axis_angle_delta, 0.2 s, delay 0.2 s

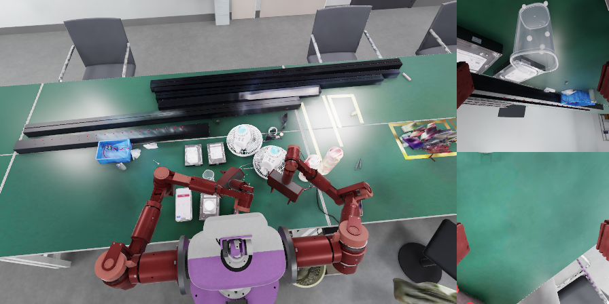R 306 -265 108, -8 -1 -100, -71 -70 6, 91. L 427 54 127, 52 46 -72, -66 75 -1, 88. Camera -98 21 1300, 50 -3 -87, -9 -100 -1

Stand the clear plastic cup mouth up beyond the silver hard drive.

right position: 0.0 0.0 0.0; gripper: 9.2
left position: -0.2 -0.2 1.8; rotation: 0.95 -0.10 0.29 0.6; gripper: 9.2
